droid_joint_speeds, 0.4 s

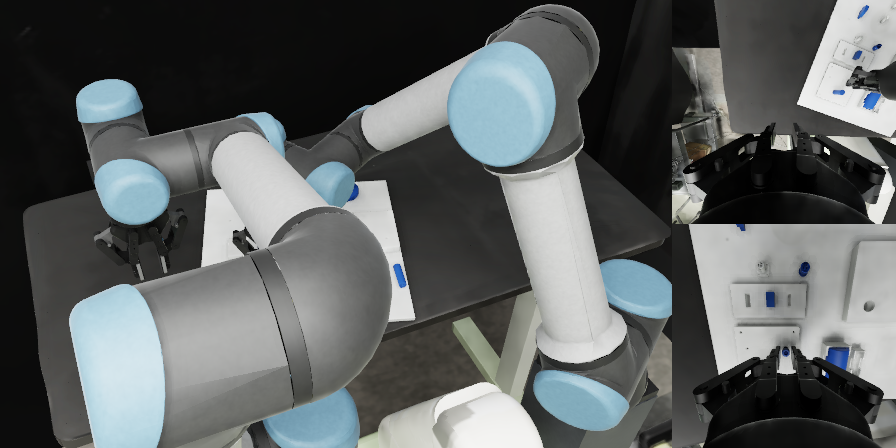R joints -149 -65 107 -132 -90 50, 420 158 44, -1 0 -100, -33 -94 0, 18. L joints -182 -109 126 -107 -90 -2, 342 371 209, -1 0 -100, 0 -100 0, 27. Camera -441 413 974, 67 -30 -68, -41 -91 0

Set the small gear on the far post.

[0.00, -0.03, -0.02, 0.04, -0.01, 0.00, 0.68, 0.00, 0.00, 0.00, 0.00, 0.00, 0.00, 0.68]
